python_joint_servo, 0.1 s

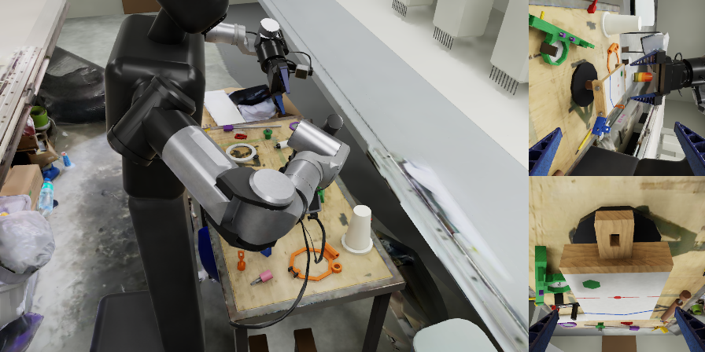R joints -55 -64 54 -116 -95 60 46, 291 -55 133, -7 50 -86, -99 -16 -1, 102. L joints -11 73 -10 -79 143 81 100, 328 267 210, 16 -91 -37, 5 -37 93, 100. Camera 113 -981 905, 9 78 -62, 99 -12 0
right.servo_j([-0.968, -1.119, 0.947, -2.023, -1.651, 1.043, 0.805])
right.gripper.move(0.102)
left.servo_j([-0.190, 1.271, -0.172, -1.387, 2.500, 1.420, 1.739])
left.gripper.move(0.100)

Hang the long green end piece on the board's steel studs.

right.servo_j([-0.967, -1.124, 0.944, -2.028, -1.654, 1.042, 0.801])
left.gripper.move(0.098)
